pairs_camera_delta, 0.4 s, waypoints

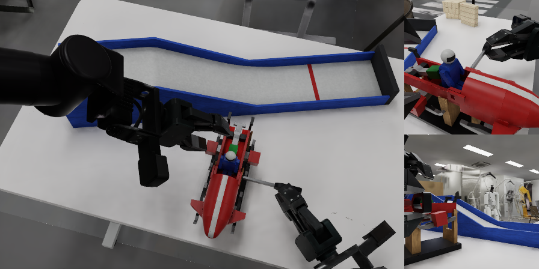R 160 117 771, -50 -78 39, 1 44 90, 24. L 22 4 781, 77 25 59, -63 44 64, 61. Camera 853, 0 -44 -90

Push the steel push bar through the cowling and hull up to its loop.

R: position x=-4 y=-1 z=+1 rotation rx=-0.1 ry=-0.1 rz=+0.0 grip=-24 | L: position x=+0 y=+0 z=+0 rotation rx=+0.0 ry=+0.0 rz=+0.1 grip=-1
